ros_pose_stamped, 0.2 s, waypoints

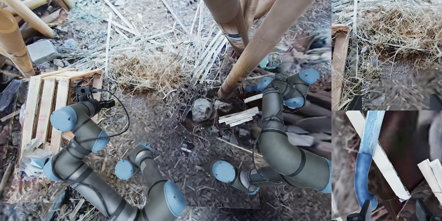R 522 -669 181, 9 2 -100, -97 22 -9, 62. L 377 369 442, 51 2 -86, 1 -100 -1, 87. Camera 144 13 1141, 25 4 -97, 1 -100 -4
right_pose: {position: {x: 0.5223, y: -0.6686, z: 0.1805}, orientation: {x: -0.625, y: 0.779, z: -0.023, w: 0.042}}
right_gripper: {position: 0.0615}
left_pose: {position: {x: 0.3769, y: 0.3686, z: 0.4419}, orientation: {x: -0.964, y: -0.004, z: -0.264, w: 0.007}}
left_gripper: {position: 0.0873}

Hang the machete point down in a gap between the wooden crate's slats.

right_pose: {position: {x: 0.5607, y: -0.7118, z: 0.1864}, orientation: {x: -0.571, y: 0.819, z: -0.025, w: 0.055}}
right_gripper: {position: 0.0622}
